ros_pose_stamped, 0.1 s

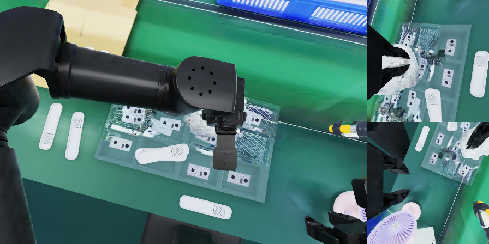R 215 -222 134, 16 7 -98, 37 -93 0, 49. L 409 43 74, 16 -8 -98, -17 98 -10, 17. Camera 210 111 692, 27 6 -96, 25 -97 1
right_pose: {position: {x: 0.2147, y: -0.2219, z: 0.1342}, orientation: {x: -0.978, y: -0.189, z: -0.085, w: 0.017}}
right_gripper: {position: 0.0489}
left_pose: {position: {x: 0.4087, y: 0.0432, z: 0.0742}, orientation: {x: -0.089, y: 0.992, z: -0.046, w: 0.075}}
left_gripper: {position: 0.0169}

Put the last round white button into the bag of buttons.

right_pose: {position: {x: 0.2147, y: -0.2219, z: 0.1342}, orientation: {x: -0.978, y: -0.190, z: -0.085, w: 0.017}}
right_gripper: {position: 0.0491}
left_pose: {position: {x: 0.4078, y: 0.0429, z: 0.0694}, orientation: {x: -0.088, y: 0.992, z: -0.046, w: 0.075}}
left_gripper: {position: 0.0032}
